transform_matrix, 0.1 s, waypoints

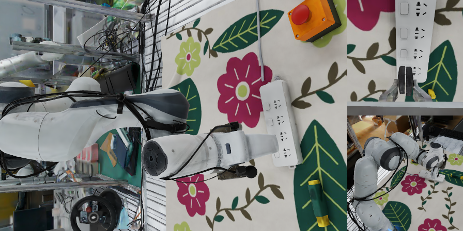R 575 -92 66, 1 0 -100, 97 24 1, 0. Camera 1058 -13 673, -83 0 -56, 56 0 -83
matrix: -0.242 0.970 0.013 0.575 0.970 0.242 0.004 -0.092 0.001 0.014 -1.000 0.066; gripper: 0.000

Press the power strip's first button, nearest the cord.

matrix: -0.248 0.969 -0.003 0.559 0.969 0.248 0.001 -0.037 0.002 -0.002 -1.000 0.069
